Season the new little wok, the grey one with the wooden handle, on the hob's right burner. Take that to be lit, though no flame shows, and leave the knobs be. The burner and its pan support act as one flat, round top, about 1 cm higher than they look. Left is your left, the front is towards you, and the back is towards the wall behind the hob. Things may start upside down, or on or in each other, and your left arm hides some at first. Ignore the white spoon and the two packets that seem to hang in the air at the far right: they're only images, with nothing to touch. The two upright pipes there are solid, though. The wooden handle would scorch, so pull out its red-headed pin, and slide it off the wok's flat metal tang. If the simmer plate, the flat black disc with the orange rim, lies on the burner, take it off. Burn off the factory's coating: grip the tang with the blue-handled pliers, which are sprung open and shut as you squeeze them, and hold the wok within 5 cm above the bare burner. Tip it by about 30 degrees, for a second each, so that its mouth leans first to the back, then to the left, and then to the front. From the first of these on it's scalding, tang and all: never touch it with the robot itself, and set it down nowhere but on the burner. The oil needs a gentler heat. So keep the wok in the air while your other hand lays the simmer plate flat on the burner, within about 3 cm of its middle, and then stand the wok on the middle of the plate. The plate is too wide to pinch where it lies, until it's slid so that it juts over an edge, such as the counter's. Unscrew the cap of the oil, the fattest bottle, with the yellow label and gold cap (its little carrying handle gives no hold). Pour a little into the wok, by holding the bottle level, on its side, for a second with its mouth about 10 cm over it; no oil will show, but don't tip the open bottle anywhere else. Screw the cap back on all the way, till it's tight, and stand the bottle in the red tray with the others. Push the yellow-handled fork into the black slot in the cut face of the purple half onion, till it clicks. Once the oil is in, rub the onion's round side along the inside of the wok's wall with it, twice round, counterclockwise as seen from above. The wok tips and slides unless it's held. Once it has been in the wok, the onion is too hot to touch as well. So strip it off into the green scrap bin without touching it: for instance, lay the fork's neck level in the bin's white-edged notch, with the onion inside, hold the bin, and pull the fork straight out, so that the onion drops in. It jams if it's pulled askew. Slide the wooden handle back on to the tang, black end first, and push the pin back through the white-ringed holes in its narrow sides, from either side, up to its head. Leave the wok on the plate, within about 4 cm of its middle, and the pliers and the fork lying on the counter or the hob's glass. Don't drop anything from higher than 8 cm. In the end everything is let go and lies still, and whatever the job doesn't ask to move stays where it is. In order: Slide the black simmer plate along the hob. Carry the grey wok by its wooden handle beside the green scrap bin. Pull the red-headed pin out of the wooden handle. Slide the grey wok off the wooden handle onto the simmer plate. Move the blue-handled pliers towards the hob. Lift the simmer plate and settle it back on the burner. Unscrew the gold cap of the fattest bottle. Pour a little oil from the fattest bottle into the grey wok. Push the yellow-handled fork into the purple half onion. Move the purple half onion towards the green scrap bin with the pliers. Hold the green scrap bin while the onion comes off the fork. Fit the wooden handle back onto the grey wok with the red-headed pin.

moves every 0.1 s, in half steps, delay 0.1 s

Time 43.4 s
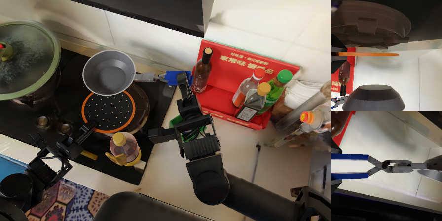C568 R508654340484513598466406507036e576634231 L432697319560513579508401510005e389635211

L504508501500498500540
L504502499500500500540
L502502498498500502540
L502504498498500502528
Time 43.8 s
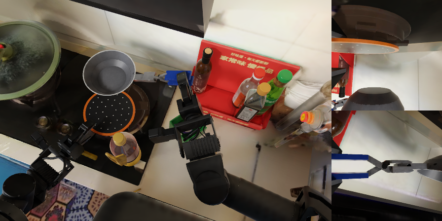C568 R508654340484513598466406507036e577634231 L433699319560513579508401510050e390637212

L502502498500500500516
L500504498500500500505
L500506498
L502504498
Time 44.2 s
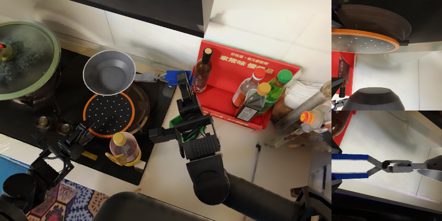C568 R508654340484513598466406507036e577634231 L433699319560513579508401510072e390637212

L502504498
L505504503
L507504507
L512504510
L512506510
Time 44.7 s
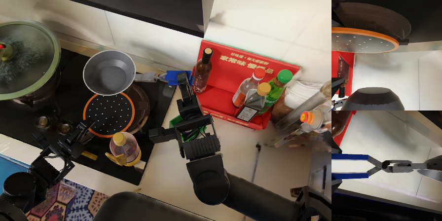C568 R508654340484513598466406507036e577634231 L434698320560513579509401510072e390637212

L494504489
L478504465
L467504451
L467502451
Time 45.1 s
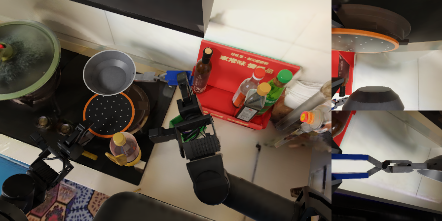C568 R508654340484513598466406507036e577634231 L432698318560512579508401509072e390636211

L473516460486500511460
L480532467475500517460
L488532476475500517460
L488534480475500519460
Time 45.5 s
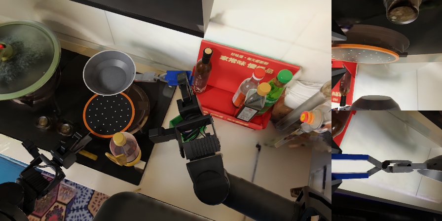C568 R508654340484513598466406507036e577634231 L427702311558526577515403521037e387631206

L494518489486502511469
L497504496496502503484
hold
L500504498
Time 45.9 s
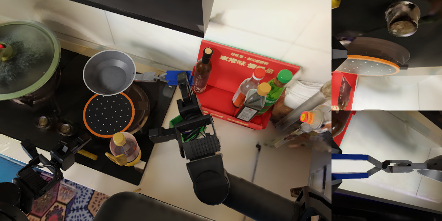C568 R508654340484513598466406507036e577634231 L426705309557536574521407528000e385629205

L500504498
L500504498
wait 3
L500500512500508500500
L499500529500516500500
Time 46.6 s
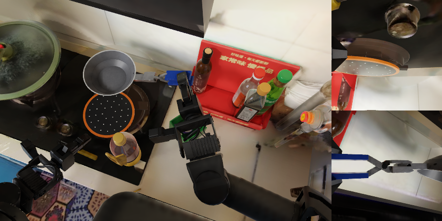C568 R508654340484513598466406507036e577634231 L426705309558536573522407529000e385630206

L505498540502510502500
L517498538
L528500530
L526498530
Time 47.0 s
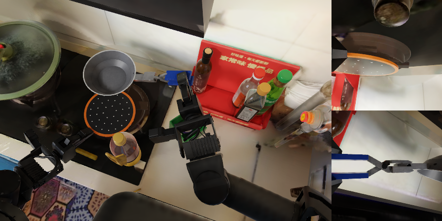C568 R508654340484513598466406507036e577634231 L428705316562536570524407527000e384631213

L526498530
L525500528
L498486498
L472472468
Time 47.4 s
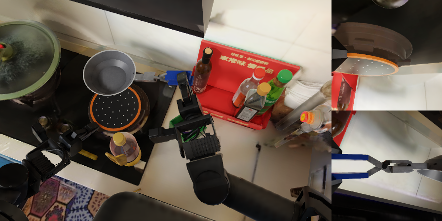C568 R508654340484513598466406507036e577634231 L432705320562536570524407527000e385633215

L461472440505502507500
L465474429510506512500
L493490424525514526500
L515504426537520538500
